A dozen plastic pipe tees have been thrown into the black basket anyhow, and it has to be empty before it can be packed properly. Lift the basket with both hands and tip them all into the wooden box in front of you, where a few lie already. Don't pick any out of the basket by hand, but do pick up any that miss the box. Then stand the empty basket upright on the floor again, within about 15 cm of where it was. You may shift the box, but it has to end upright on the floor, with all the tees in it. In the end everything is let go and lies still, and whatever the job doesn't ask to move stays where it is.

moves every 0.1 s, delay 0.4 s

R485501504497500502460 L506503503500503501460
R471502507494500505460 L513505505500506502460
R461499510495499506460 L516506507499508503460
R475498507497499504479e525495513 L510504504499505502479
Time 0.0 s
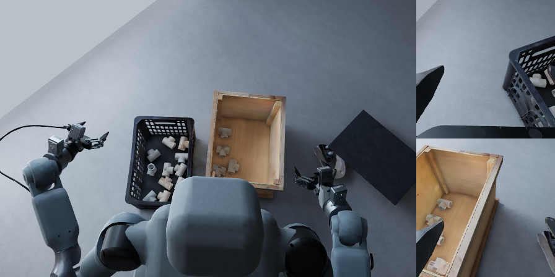C571 R587796328483558580598499521101e588741180 L391797367532558574592501460102e398773229

R474499507497499504491e531492516 L510505504499505502491
R469505505494499504500 L514507506499507502500e486491506
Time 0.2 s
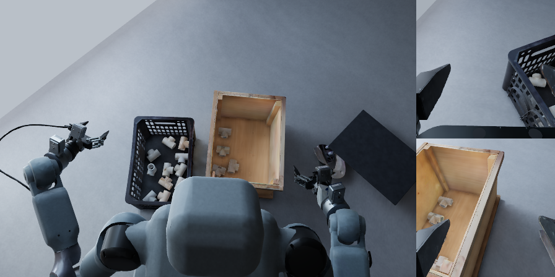C571 R584797329483560578598502520082e589742182 L393797367534559574590502457081e397772229

R461502508494499506500 L516507507500509502500e484490508
R475499507497499503500e530496524 L509505504500505502500
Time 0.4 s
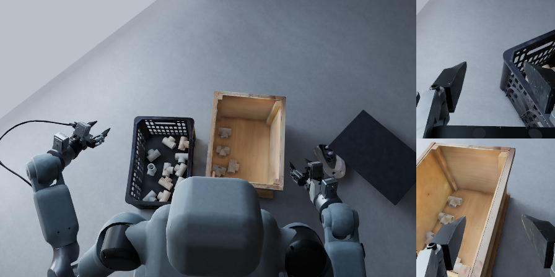C571 R579797331481562576598505520060e591745184 L395798368536560572589503454060e396772231

R475501505496498502500e535492529 L510506504499505501500
R469505505493499504500 L514506506499507502500
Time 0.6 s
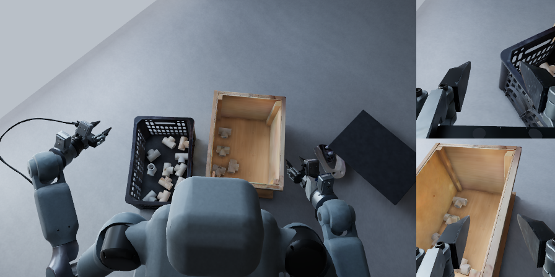C571 R573797332478564574597510520052e598744188 L398799369538561570586504450051e394771232

R462503508494499504500 L515507507499508503500
R475501506497499502500e525498534 L510505504499505502500
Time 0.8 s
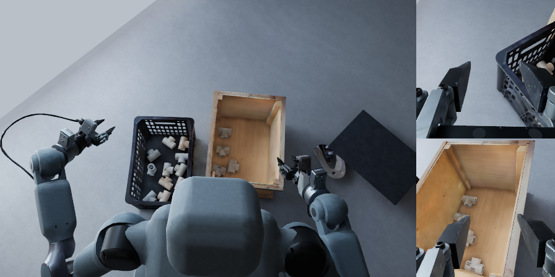C571 R567798334476566572597514519051e601746192 L400800370541561568584506445051e391769233

R474501505496499503500e520503535 L510505505499506502500
R470505506494500503500 L514508506499508502500
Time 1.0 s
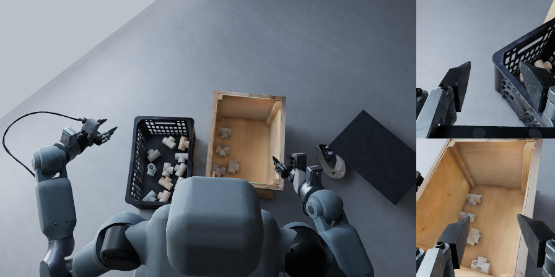C571 R561798335474568569597518519051e610745199 L403802371543562566581506442051e390768235

R464504508494499503500 L516508507499509502500
R476502506496500502500e511507537 L510506504499505502500e490492509
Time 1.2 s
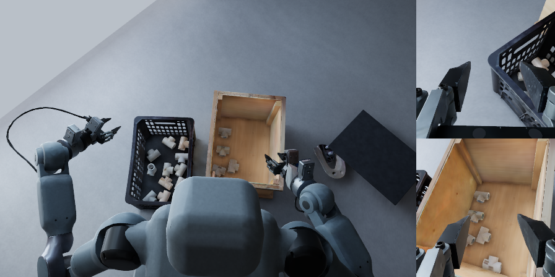C571 R555799337472570566596521518051e616746208 L406803372545563563578507438051e388767237

R477503506497499501500e506509536 L509506505499505502500e490492510
R471507506494500502500 L514508505499508502500
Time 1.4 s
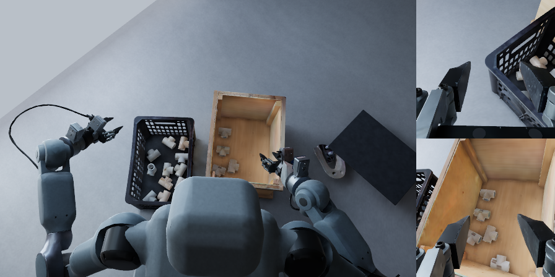C571 R550800338471572563596524517051e619748215 L408804373547564561575508434051e386766240

R464507508493500503500 L517509507499509502500
R476503507497500502500e497513534 L510506505499506502500
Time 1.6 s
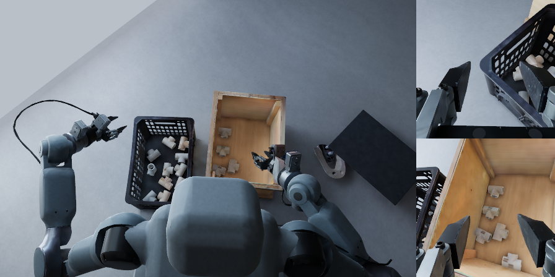C571 R543800340469573560595527516051e620753223 L411805375549565558571509430051e385765242

R477504506496500501500e496511534 L510506505499506502500
R471509505493500500500 L513508507499508503500
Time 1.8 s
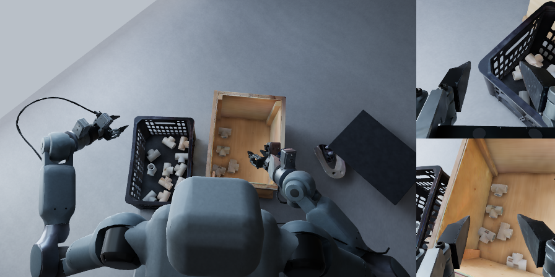C571 R540801340469575559595528515051e622753228 L413806375550566556569509428051e383764244

R464508508494500501500 L516510507499510503500
R477505505496500501500e492507531 L510506505499506501500
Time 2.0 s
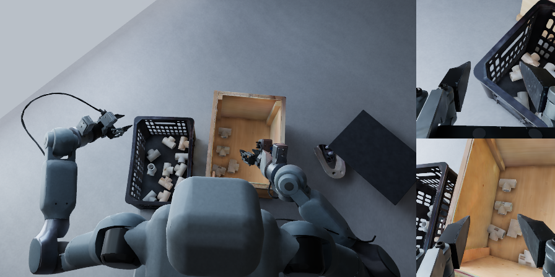C571 R532803342467577555594531513051e618762238 L417808377553567552563510423051e382763248

R478507505496500500500e495502535 L509507505498506501500
R474511507494500499500 L513510507498509503500
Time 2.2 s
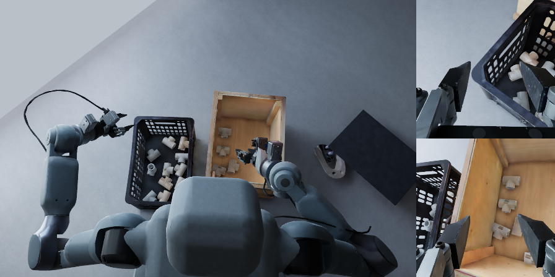C571 R527804343467579552594532511051e616765245 L419809378554568549559510420051e381763251

R464512505492500500500 L516511509499510503500
R479508505496501499500e488502532 L510506505499506501500
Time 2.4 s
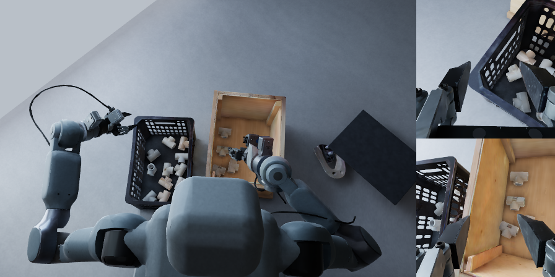C571 R521805345466581548594534510051e611771252 L422811379556569545554511417051e380762255

R478509504496500498500e491497536 L510507505498506501500
R474514504494500496500 L514511507498509503500e499495526
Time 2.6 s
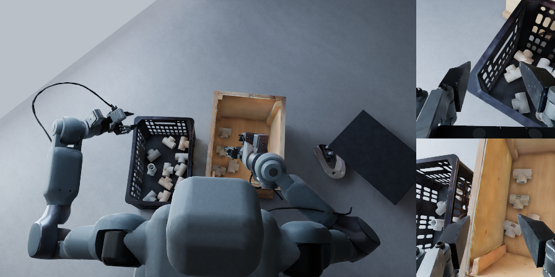C571 R516807346466582546594534508051e610772259 L425813380557571541549510414051e380762259

R466515505492501497500 L518512509498511503500e500494530
R479511503495501498500e486496532 L510508506498507502500
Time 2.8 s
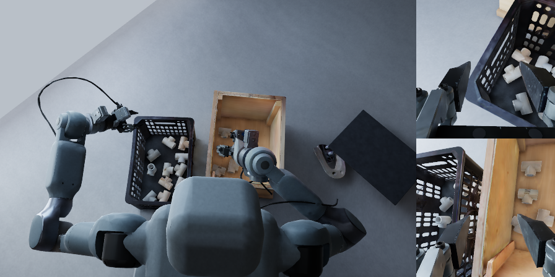C571 R510809347466584542594534506051e604775266 L428814381559572537544511411051e380762264

R481512504495500496500e488491535 L509508507498507501500
R478518504494500493500 L514512507498510502500
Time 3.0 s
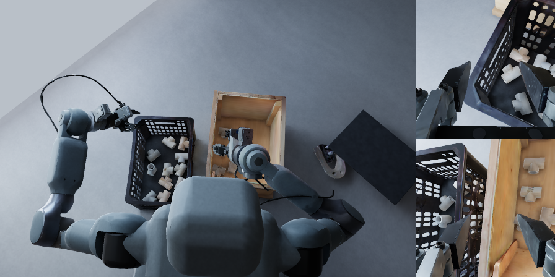C571 R506811348468586539594533505051e602775273 L430816382559573533539510408051e380762268

R469520503493501493500 L518514510497511502500e506495533
R482514501495501495500e485487534 L511508507498506501500e500491522
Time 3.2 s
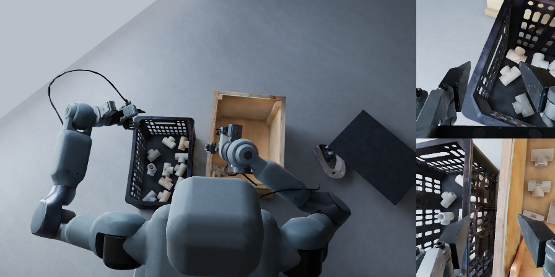C571 R499813348469589534595532502051e595777280 L433818384560575528532510406051e381761273

R486515503495500493500e488475543 L508510506498507502500
R485520502494500490500 L509513506498509503500
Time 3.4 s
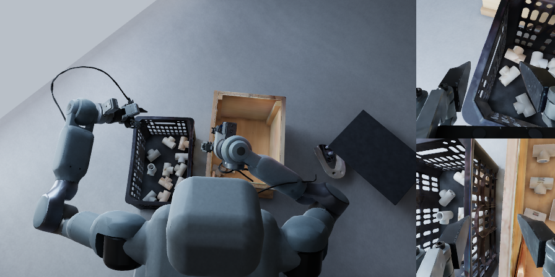C571 R495816349473591531596528501051e592776287 L436820385561576523526509404051e382761278

R483519502495500490500 L513511507497508502500
R489515502497500493500e481479530 L507508505498506501500e503490522
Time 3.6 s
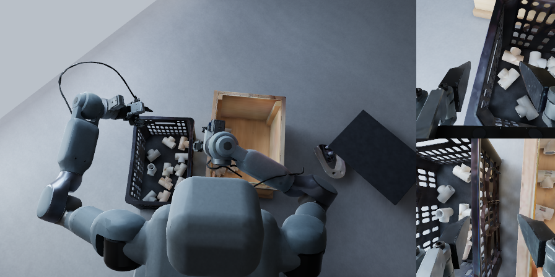C571 R489820349476593526597525499051e586775295 L440822386562577518519507402051e384760284

R494512503498500493500e484480525 L505507505498505501500e500487519
R495511501498500493500 L501508504498504502500
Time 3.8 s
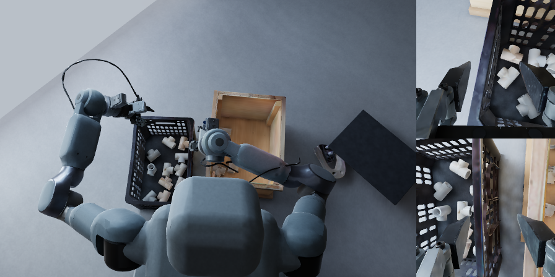C571 R486823349481596522598520498051e584770303 L441825387561578513513507401051e385759288

R495510501498500494500 L505505503499504501500
R497509500498500495500e488484516 L504505502499503501500
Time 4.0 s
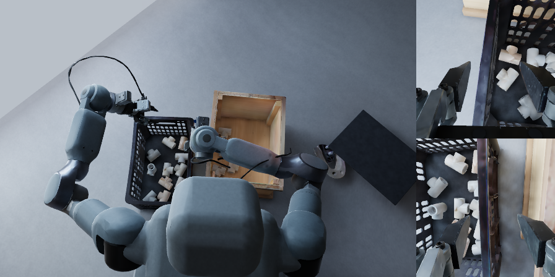C571 R482826349486597518599515497051e579766311 L444827388561579509508505400051e387759293

R498507501498500496500e491481517 L503504502499503500500e500490511
R498505502499500497500 L502504502e498488511
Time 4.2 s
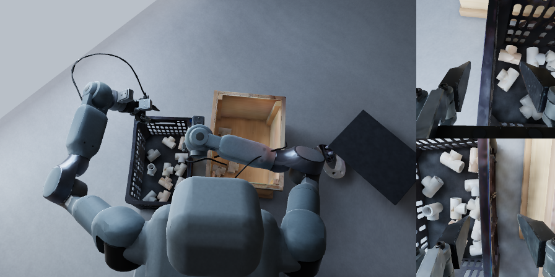C571 R481828350491598517599510497051e576762315 L445828389560580506504504400051e388757297

R498506501499500497500 L498504502499502502500
R497506499499500497500e489484513 L500503501
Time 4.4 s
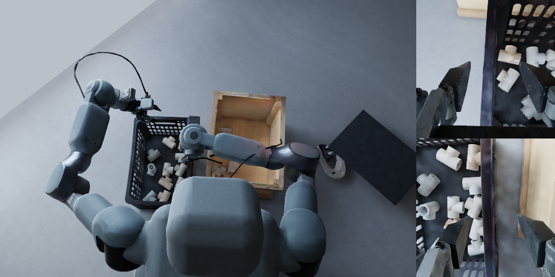C571 R480830349494599514600506497051e572760318 L446829390560580504502503400051e389757299

R497506500499500497500e489478517 L503503502499502500500
R500502504 L501503500e499492508
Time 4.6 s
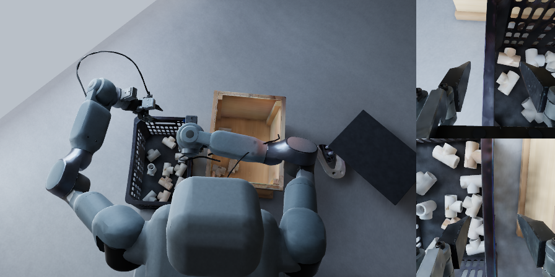C571 R479831349496599513600504497051e570757321 L447830390561580502500503400051e389755301

R501501502 Le496491505
Re498494504 L497501500
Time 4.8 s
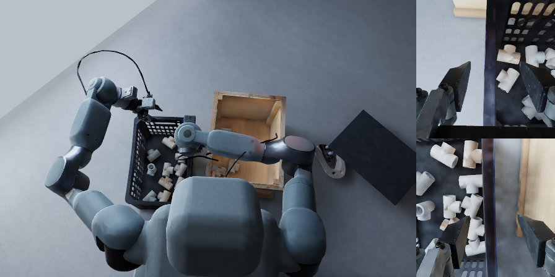C571 R478833349498599512600502497051e569756323 L447830390560580501499502400051e389754303

Re498494504
hold
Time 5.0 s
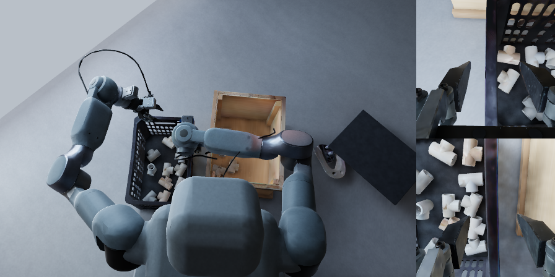C571 R478833349500599511600501497051e567752326 L448831391560580499497501400051e390754304

hold
hold
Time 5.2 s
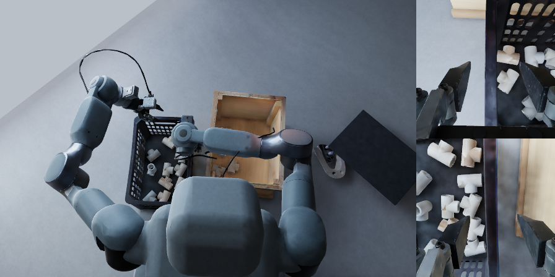C571 R478834349500599511600500497051e567751326 L447831390560580499497501400051e389752305

R499513500 L499512502
R499523501 L499522502
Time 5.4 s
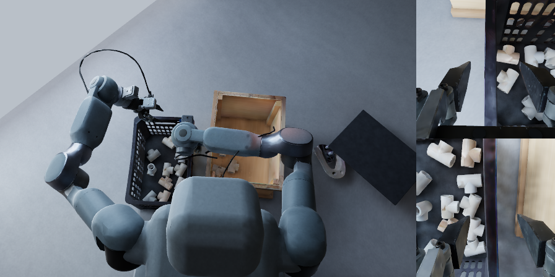C571 R478834349500599512600500497051e567750327 L447831390559580499497501400051e389752305

R501525500e494496503 L499526500
R501514500e495488508 L499516499
R502509503 L499513499e502497505
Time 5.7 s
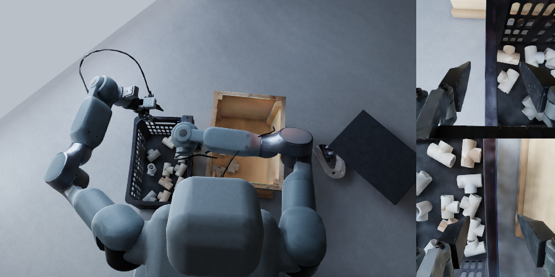C571 R478834350500599512600500497051e567750327 L448832391560580499497501400051e390752305

R501511502 L500513499e501496505
R501513500 L497514498
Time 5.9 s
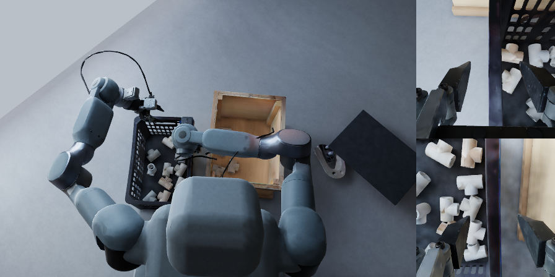C571 R477839349500599511600501497051e566751326 L448836392560580499497502400051e391753306

R501511499e495495503 L499510499
R501508499e495492505 L501508500
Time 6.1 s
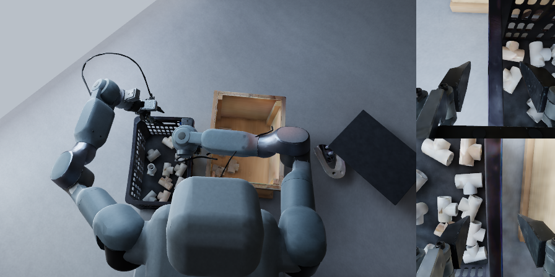C571 R477842350500599511600500497051e565749328 L448839392560580499497501400051e393754307

R501505502 L500507500
R501505501 L499507499
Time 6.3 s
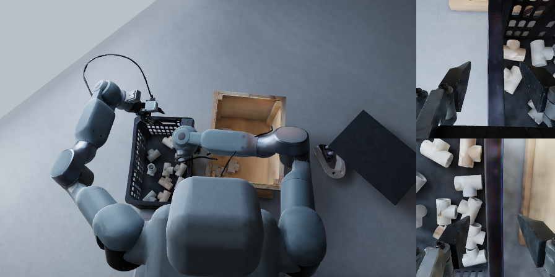C571 R477844350500599512600500497051e565749328 L447842391560580499497501400051e393753307

R500506500 L500507499
R501507500 L500508499e501496504
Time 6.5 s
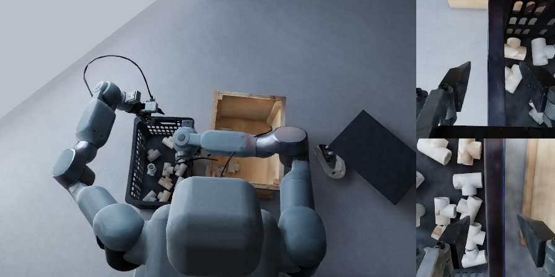C571 R477846349500599511600500497051e564749328 L447843392560580499497501400051e393754308

R500506499 L500508498e500496505
R500503499500500499460 L498504498500501501460
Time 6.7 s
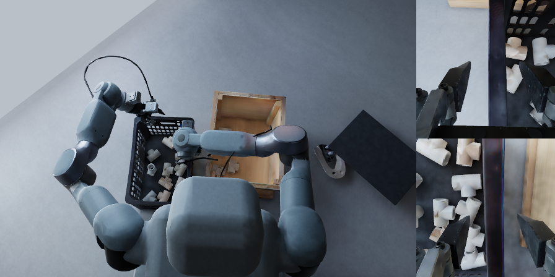C571 R477847350500599512600500497051e564748328 L447844392560580499497501400051e394754308

R500501499500500500460 L498501500500501501460
R501500500500500500460 L499500501500500500461
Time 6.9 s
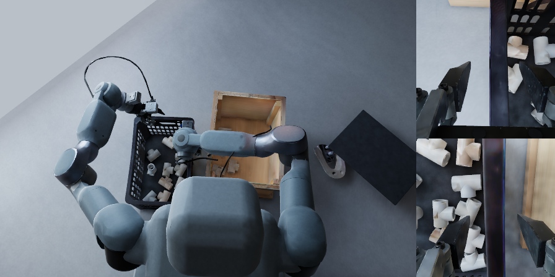C571 R477848350500599512600500497051e564748328 L447845392560580499497501400051e394754308

R501501500500501500479 L500500500500500500480
R501500499500500500487 L500500502500500500490
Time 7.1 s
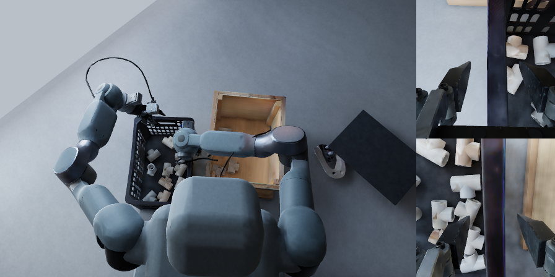C571 R477849350500599512600500497046e563749328 L448847391560580499497501400045e394753309

R501500499500500500487 L500500502500500500490
R501500499499500500487 L500500501501500500490
